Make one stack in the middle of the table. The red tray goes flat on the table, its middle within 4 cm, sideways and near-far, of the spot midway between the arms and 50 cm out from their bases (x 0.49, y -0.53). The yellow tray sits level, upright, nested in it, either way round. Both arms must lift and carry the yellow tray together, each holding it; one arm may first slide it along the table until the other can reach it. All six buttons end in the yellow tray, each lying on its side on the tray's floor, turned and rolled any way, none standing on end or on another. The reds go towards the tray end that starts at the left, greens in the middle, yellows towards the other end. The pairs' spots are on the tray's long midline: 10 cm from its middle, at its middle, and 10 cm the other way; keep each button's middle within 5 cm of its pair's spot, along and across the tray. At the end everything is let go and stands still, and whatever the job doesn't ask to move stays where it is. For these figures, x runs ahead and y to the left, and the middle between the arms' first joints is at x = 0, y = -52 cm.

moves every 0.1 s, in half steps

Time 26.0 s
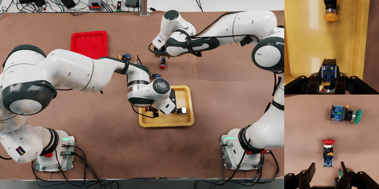C569 R530743408499600500401499511061e610622336 L510741318498600501502501400031e412608306

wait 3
L502512502
L506524506
L506544506
L508564508
L508572506
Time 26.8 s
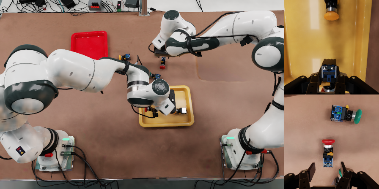C569 R530743408499600500401499511061e610622336 L509744319498600502501502400031e413609307

L508570504
L510558500
L512546500
R498522508500502500500 L512534500
